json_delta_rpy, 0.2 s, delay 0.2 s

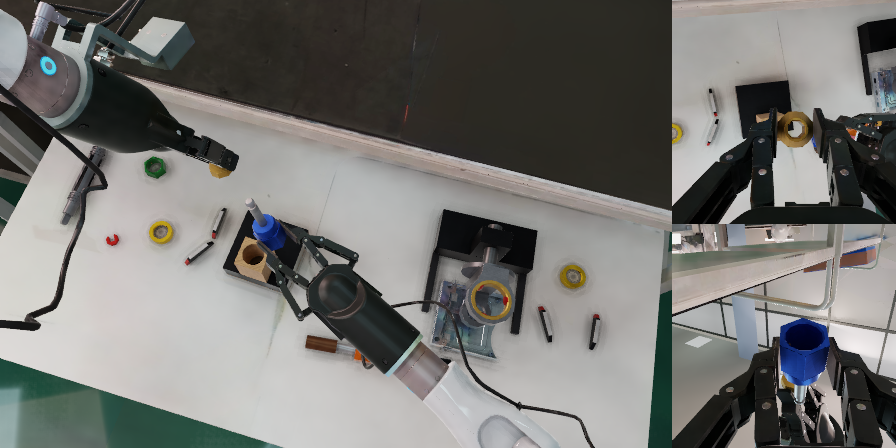R 454 138 224, 51 86 2, -86 51 0, 35. L 511 211 329, 26 -33 -91, -23 -93 28, 29. Camera 232 5 931, 34 7 -94, 20 -98 0

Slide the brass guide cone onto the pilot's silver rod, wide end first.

{"right": {"position": {"x": 3.9, "y": 3.9, "z": 0.6}, "rotation": {"roll": 0.1, "pitch": 0.7, "yaw": -0.2}, "grip": 0.00}, "left": {"position": {"x": 0.6, "y": -1.3, "z": 2.0}, "grip": 0.00}}
